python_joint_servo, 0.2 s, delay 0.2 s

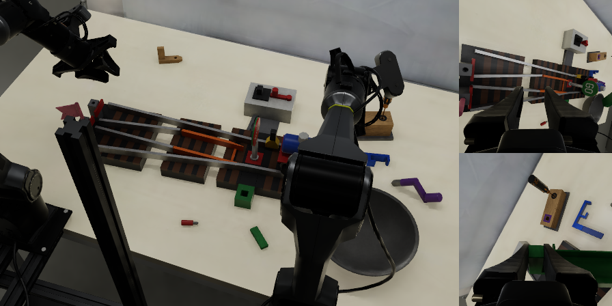R joints 4 83 -59 -4 28 67, 396 -238 236, 67 4 -74, -60 -54 -58, 18. L joints 13 76 -54 -37 60 9, 292 247 207, 40 -43 -81, 28 -78 56, 28. Camera -360 -317 960, 57 25 -78, 40 -92 0
right.servo_j([0.076, 1.447, -1.028, -0.063, 0.486, 1.177])
right.gripper.move(0.018)
left.servo_j([0.221, 1.335, -0.934, -0.649, 1.048, 0.149])
left.gripper.move(0.028)

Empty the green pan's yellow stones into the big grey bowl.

right.servo_j([0.077, 1.455, -1.029, -0.057, 0.501, 1.182])
right.gripper.move(0.000)
